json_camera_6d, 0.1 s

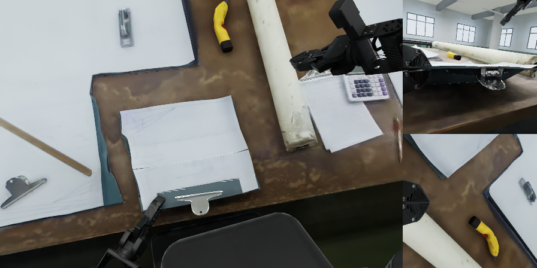R 256 -196 717, -51 -9 86, 57 -78 25, 0. L -119 195 777, 47 -77 42, 4 50 87, 4. Camera 859, 0 -30 -95
{"right": {"position": [0.256, -0.196, 0.717], "rotation": [-0.648, -0.614, -0.450, 0.568, -0.784, 0.252], "gripper": 0.000}, "left": {"position": [-0.119, 0.195, 0.777], "rotation": [0.880, 0.395, -0.265, 0.039, 0.496, 0.867], "gripper": 0.004}}

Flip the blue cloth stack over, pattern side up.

{"right": {"position": [0.255, -0.196, 0.717], "rotation": [-0.649, -0.615, -0.449, 0.567, -0.784, 0.253], "gripper": 0.000}, "left": {"position": [-0.116, 0.208, 0.782], "rotation": [0.881, 0.404, -0.247, 0.028, 0.475, 0.879], "gripper": 0.000}}
